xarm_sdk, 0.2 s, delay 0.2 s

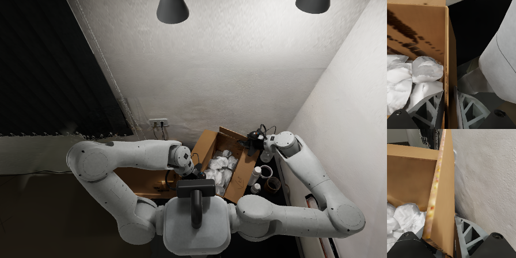R 395 -222 458, 44 67 -60, 87 -47 10, 6. L 158 -28 439, -26 -39 -88, -88 47 6, 12. Camera -140 -7 1421, 54 1 -84, -2 -100 -3
right.set_servo_cartesian([395.1, -222.3, 457.7, 170.1, -52.4, 69.4])
right.set_gripper_position(59)
left.set_servo_cartesian([158.3, -27.8, 438.8, 176.4, -28.1, -116.3])
left.set_gripper_position(121)

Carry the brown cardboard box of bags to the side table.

right.set_servo_cartesian([286.7, -308.4, 443.1, 169.9, -51.6, 51.3])
right.set_gripper_position(0)
left.set_servo_cartesian([123.4, -47.1, 428.2, 175.5, -27.8, -134.4])
left.set_gripper_position(58)
